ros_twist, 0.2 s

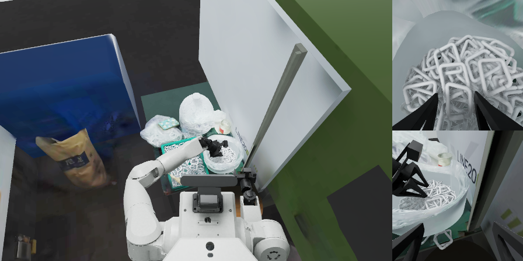R 442 -244 164, 92 1 -38, 1 -100 -1, 89. L 613 -130 74, 9 -61 -79, -100 -9 -4, 48. Camera -113 44 1509, 53 0 -85, 0 -100 1

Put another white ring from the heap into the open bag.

right_twist: {linear: {x: 0.000, y: 0.000, z: 0.000}, angular: {x: 0.00, y: 0.00, z: 0.00}}
right_gripper: {position: 0.089}
left_twist: {linear: {x: -0.007, y: 0.030, z: 0.119}, angular: {x: -0.04, y: 0.02, z: 0.38}}
left_gripper: {position: 0.050}
